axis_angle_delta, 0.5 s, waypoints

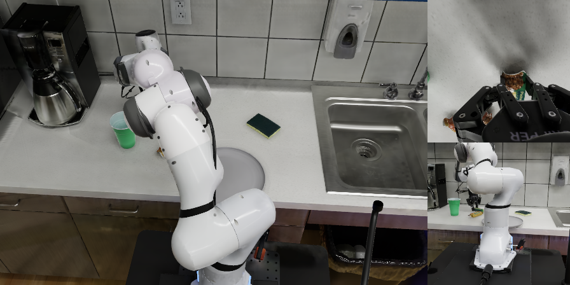R 650 281 17, -8 -11 -99, 84 -54 -1, 40. Camera -498 -28 1121, 68 7 -73, 10 -100 0

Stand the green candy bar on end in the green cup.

position: -5.0 0.9 14.7; rotation: 0.90 -0.16 0.40 33.4; gripper: 2.2
